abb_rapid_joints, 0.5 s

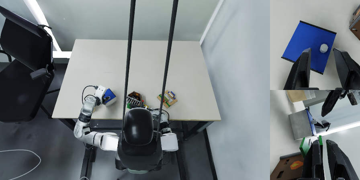R joints -23 -9 9 14 -48 -57 21, 270 50 91, 32 95 2, 26 -11 96, 8. L joints -32 66 5 -14 -49 74 -27, 324 208 115, 62 -37 -70, -50 -87 2, 31. Camera -163 33 1019, 51 -1 -86, 1 -100 2
T_ROB_R: MoveAbsJ [-22.7,-9.2,9.0,13.7,-48.3,-57.2,20.7], vmax, fine, tool0;
T_ROB_R: g_MoveTo 8.0;
T_ROB_L: MoveAbsJ [-32.0,66.3,5.4,-13.8,-48.6,74.3,-26.9], vmax, fine, tool0;
T_ROB_L: g_MoveTo 31.0;

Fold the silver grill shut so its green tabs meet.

T_ROB_R: MoveAbsJ [-22.5,-9.1,8.7,13.5,-48.9,-57.3,20.4], vmax, fine, tool0;
T_ROB_R: g_MoveTo 10.9;
T_ROB_L: MoveAbsJ [-31.9,66.5,5.2,-13.7,-49.2,74.0,-26.5], vmax, fine, tool0;
T_ROB_L: g_MoveTo 30.3;
